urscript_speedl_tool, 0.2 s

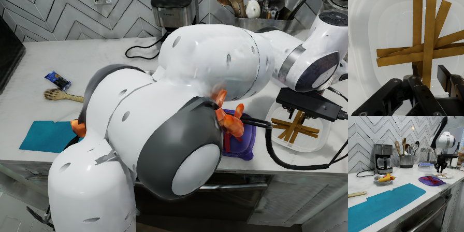R 306 672 437, 4 100 -4, -83 5 56, 32. Camera 702, -10 81 57, 99 12 0

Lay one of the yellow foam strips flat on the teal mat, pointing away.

speedl(in_tool([0.001, -0.002, 0.000, 0.00, -0.01, -0.01]), a=5)
rq_move(163)
